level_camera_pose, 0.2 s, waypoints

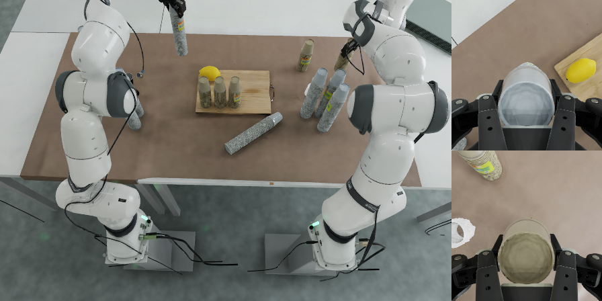R 499 954 924, -13 97 22, 82 -1 57, 52. L -205 829 1017, 13 97 22, 80 3 -60, 52. Camera 1130, -1 90 44, 100 1 0
R625739481487597522582499557052 L449707504513597522580503440052

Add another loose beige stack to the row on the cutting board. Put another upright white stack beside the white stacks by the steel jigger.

R616735477484597521579500561051 L443704497517597519576500435052
